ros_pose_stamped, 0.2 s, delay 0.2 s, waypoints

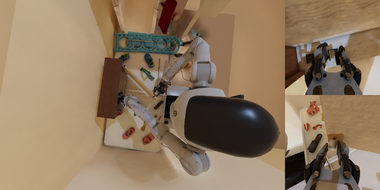R 206 -111 86, 41 86 -31, 90 -43 0, 28. L 586 -64 100, 75 -17 -64, -22 -97 0, 33. Camera 323 -55 1189, 1 -4 -100, -99 -12 0
right_pose: {position: {x: 0.2060, y: -0.1106, z: 0.0855}, orientation: {x: -0.683, y: -0.433, z: -0.497, w: 0.314}}
right_gripper: {position: 0.0283}
left_pose: {position: {x: 0.5856, y: -0.0643, z: 0.0995}, orientation: {x: 0.901, y: -0.101, z: 0.419, w: 0.049}}
left_gripper: {position: 0.0335}

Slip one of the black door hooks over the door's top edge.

right_pose: {position: {x: 0.2080, y: -0.1108, z: 0.0864}, orientation: {x: -0.683, y: -0.433, z: -0.498, w: 0.313}}
right_gripper: {position: 0.0121}
left_pose: {position: {x: 0.5698, y: -0.0551, z: 0.1206}, orientation: {x: 0.875, y: -0.110, z: 0.462, w: 0.090}}
left_gripper: {position: 0.0119}
